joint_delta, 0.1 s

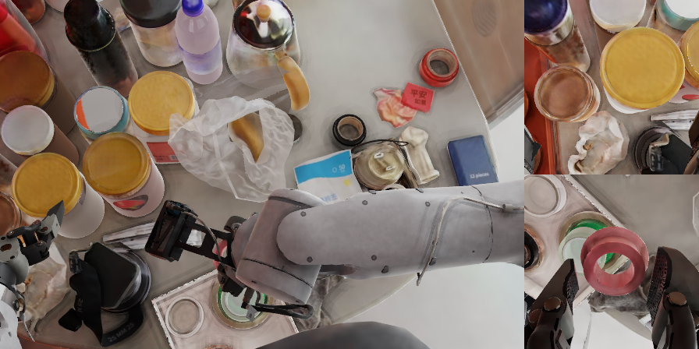R joints -25 -57 11 -116 -32 29 80, 325 -19 138, 18 23 -96, 78 -63 0, 58. L joints 89 -85 -92 -126 79 -7 -64, 456 235 208, 79 -13 -59, -15 -99 0, 121. Camera 190 -16 1019, 25 -8 -96, -31 -95 0

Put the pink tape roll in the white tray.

R521407438523490521492478
